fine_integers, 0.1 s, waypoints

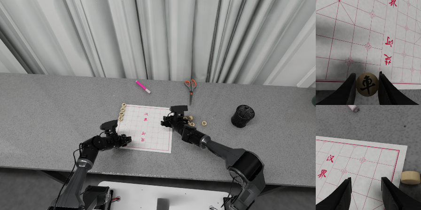R 383 15 59, 66 44 -61, 32 -90 -30, 36. L 239 219 63, 44 -39 -81, 6 -89 45, 25. Camera -116 43 905, 56 3 -82, 6 -100 0
38319,1534,5904,-24844,-2491,-10846,3569,23944,21917,6285,26226,2196,5871,2472

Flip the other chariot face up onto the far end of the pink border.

40162,-881,6316,-26175,-2174,-12075,3559,24442,25320,5505,27711,492,7804,1776
